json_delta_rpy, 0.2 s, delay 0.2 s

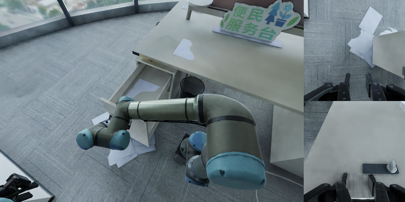R 422 -186 640, 7 -71 -70, 99 10 -1, 40. L 427 243 854, 3 -25 -97, 10 -96 26, 29. Camera 114 -1 1365, 30 -43 -85, -83 -56 0

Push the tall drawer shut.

{"right": {"position": {"x": 0.6, "y": -11.3, "z": 0.5}}, "left": {"grip": 0.34}}
